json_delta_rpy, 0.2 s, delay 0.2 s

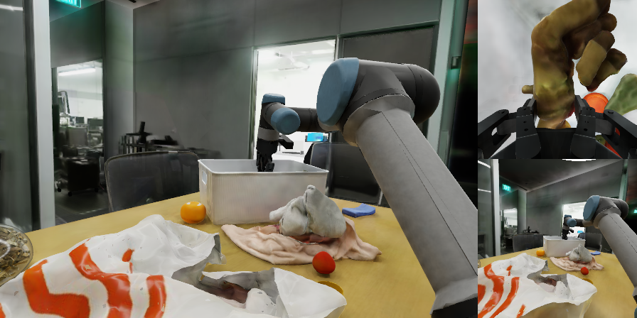R 794 -358 102, 21 -13 -97, -82 52 -25, 43. Camera 107 493 301, 68 -72 -12, -72 -69 4

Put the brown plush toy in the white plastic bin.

{"arm": {"position": {"x": -0.1, "y": -0.1, "z": -10.2}, "rotation": {"roll": -0.1, "pitch": -0.1, "yaw": 0.0}, "grip": 0.04}}
